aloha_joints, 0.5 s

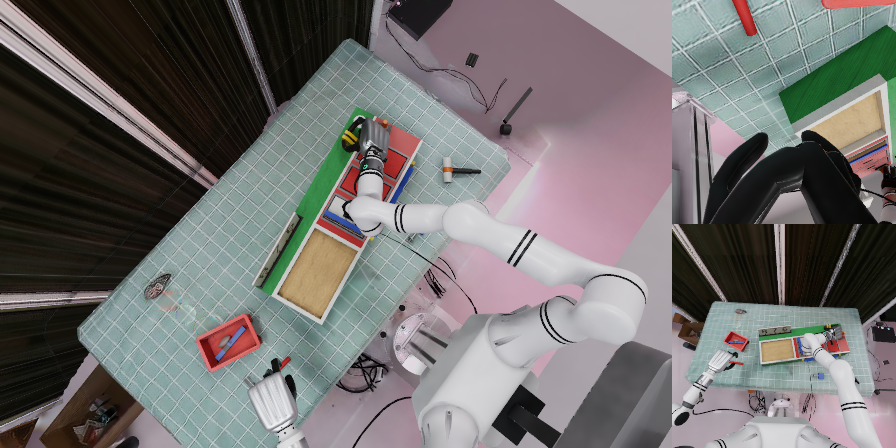R joints 82 -108 27 -31 42 76 -23, 585 -289 109, 84 21 -50, 23 -97 -3, 22, tips -22 92 120, -43 110 149, -31 77 82, -45 76 74, -65 69 67. L joints -6 -62 -17 -112 94 51 22, 326 264 161, 7 -57 -82, 90 -31 30, 27, tips 19 95 117, 46 117 143, 39 79 96, 49 70 65, 58 73 48. Camera 351 26 1123, 10 -11 -99, -77 -63 -1
[-0.098, -1.089, -0.302, -1.952, 1.643, 0.890, 0.389, 0.27, 0.019, 0.095, 0.117, 0.046, 0.117, 0.143, 0.039, 0.079, 0.096, 0.049, 0.070, 0.065, 0.058, 0.073, 0.048, 1.424, -1.884, 0.471, -0.542, 0.730, 1.323, -0.405, 0.21, -0.022, 0.092, 0.120, -0.043, 0.110, 0.149, -0.031, 0.077, 0.082, -0.045, 0.076, 0.074, -0.065, 0.069, 0.067]

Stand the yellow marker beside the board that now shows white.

[-0.085, -1.051, -0.296, -1.946, 1.650, 0.900, 0.303, 0.34, 0.019, 0.096, 0.116, 0.046, 0.116, 0.143, 0.039, 0.079, 0.096, 0.049, 0.070, 0.065, 0.058, 0.073, 0.048, 1.424, -1.884, 0.471, -0.542, 0.730, 1.323, -0.405, 0.00, -0.022, 0.092, 0.120, -0.043, 0.110, 0.149, -0.031, 0.077, 0.082, -0.045, 0.076, 0.074, -0.065, 0.069, 0.067]
